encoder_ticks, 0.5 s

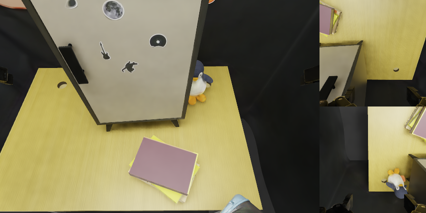R joints 48 -125 112 -97 -72 -39, 384 -377 556, 45 1 -89, -1 100 0, 88. L joints 73 -127 112 -103 -82 -15, 370 382 577, 49 -1 -87, 0 100 -1, 87. Camera 83 -2 918, 53 1 -84, 1 -100 -1
2590,630,3318,940,1231,1601,88,2877,602,3321,877,1110,1875,87

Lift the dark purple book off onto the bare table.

2835,861,3428,701,1140,1779,88,2877,602,3321,877,1110,1875,88
